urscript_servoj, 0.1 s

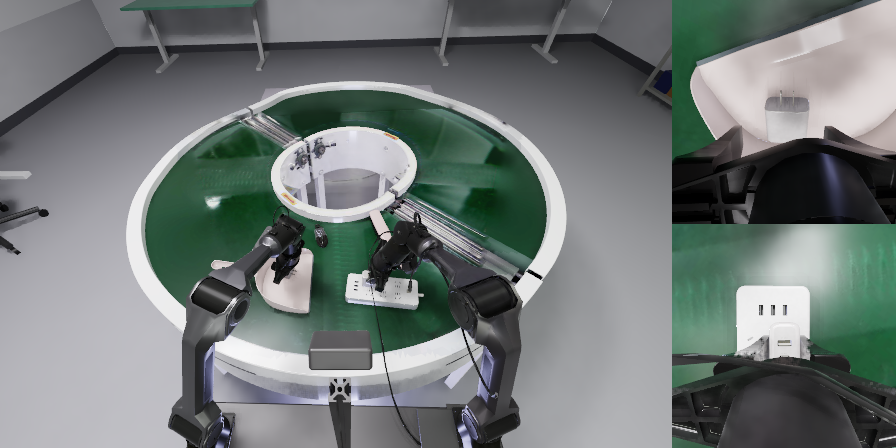R joints 21 113 -82 25 57 105, 370 -92 69, 7 39 -92, 99 -15 1, 28. L joints -23 121 -99 15 67 -100, 429 161 71, 19 30 -94, -93 35 -8, 72. Camera -126 -11 837, 68 2 -73, -1 -100 -3
servoj([0.3691, 1.9792, -1.4315, 0.4448, 0.9911, 1.8258]) # right
rq_move(171) # right
servoj([-0.4072, 2.1130, -1.7209, 0.2659, 1.1758, -1.7400]) # left
rq_move(37) # left

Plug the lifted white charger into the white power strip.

servoj([0.3701, 1.9851, -1.4308, 0.4436, 0.9884, 1.8297]) # right
rq_move(255) # right
rq_move(35) # left
